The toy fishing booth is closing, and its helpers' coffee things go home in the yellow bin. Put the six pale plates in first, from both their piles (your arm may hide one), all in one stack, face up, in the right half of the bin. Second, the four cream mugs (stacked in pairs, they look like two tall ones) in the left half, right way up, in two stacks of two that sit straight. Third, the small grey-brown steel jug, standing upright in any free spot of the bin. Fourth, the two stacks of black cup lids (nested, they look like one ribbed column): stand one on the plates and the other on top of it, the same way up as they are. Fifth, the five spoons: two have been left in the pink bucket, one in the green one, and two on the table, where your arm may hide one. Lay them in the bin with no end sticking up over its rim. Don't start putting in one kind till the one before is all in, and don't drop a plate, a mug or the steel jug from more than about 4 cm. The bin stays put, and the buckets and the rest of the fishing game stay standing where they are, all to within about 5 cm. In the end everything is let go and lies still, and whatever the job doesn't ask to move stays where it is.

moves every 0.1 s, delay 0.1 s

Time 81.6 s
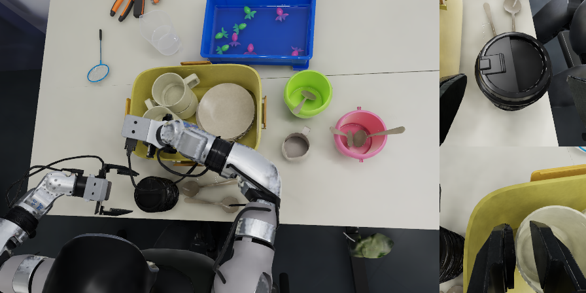C576 R420678286426567512515499599021e491645258 L412685252577562489488499401083e368630221

hold
R514491500498504499507
R527483501496508498507
R536480501495509498500
R536482500495509499500
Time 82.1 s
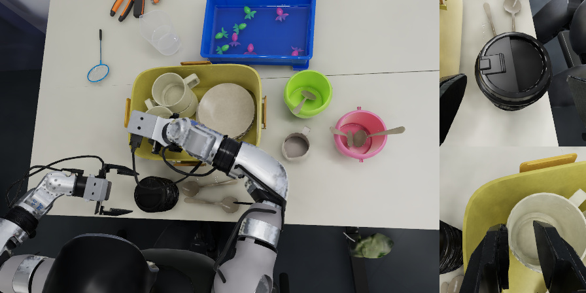C576 R426675287429568515522501597027e495643258 L412685252577562489488499401083e368630221

R536484500495510499500
R523491498496507500500
R524493498496507499500
R531492500495508499500
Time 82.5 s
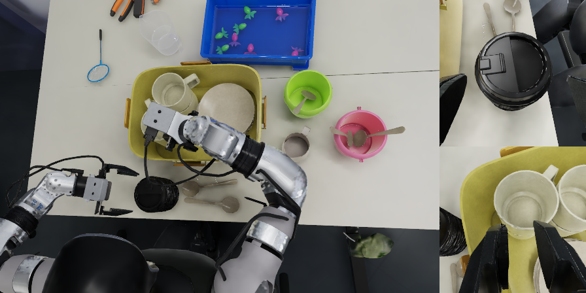C576 R437669288431570520533505594027e503640256 L412685252577562489488499401083e368630221

R540490502494511499500
R525493500495507500500
R525496499496507499500
R532497499495509498500
